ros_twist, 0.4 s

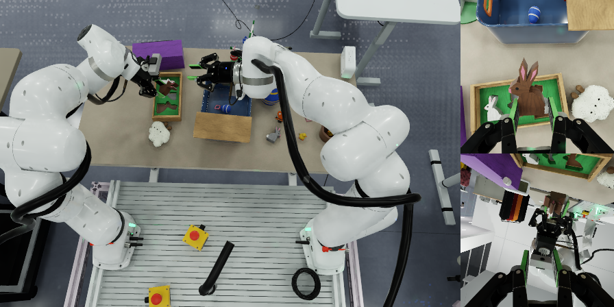R 511 119 239, 19 94 -28, -96 11 -27, 39. L 509 252 125, 1 -55 -84, -100 5 -4, 48. Camera -184 -23 1149, 39 0 -92, 3 -100 2

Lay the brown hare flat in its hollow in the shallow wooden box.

right_twist: {linear: {x: -0.001, y: -0.001, z: 0.001}, angular: {x: 0.00, y: 0.00, z: 0.00}}
right_gripper: {position: 0.039}
left_twist: {linear: {x: -0.034, y: 0.052, z: -0.129}, angular: {x: 1.04, y: 0.08, z: 0.19}}
left_gripper: {position: 0.007}
